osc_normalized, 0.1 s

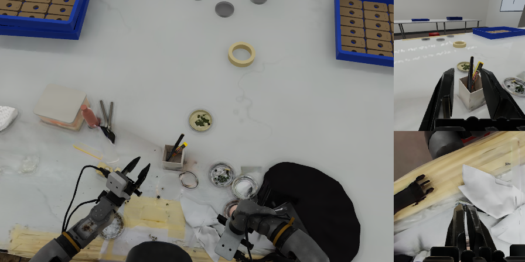R 147 -138 52, -32 14 -94, 42 91 -1, 3. L 319 125 160, 89 -46 1, -46 -89 0, 30. Camera 39 -40 1030, 42 2 -91, 11 -99 2

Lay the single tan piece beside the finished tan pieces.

[0.002, 0.037, 0.004, 0.003, 0.002, -0.017, 0.98, -0.025, 0.027, 0.016, 0.008, 0.009, -0.003, 0.25]
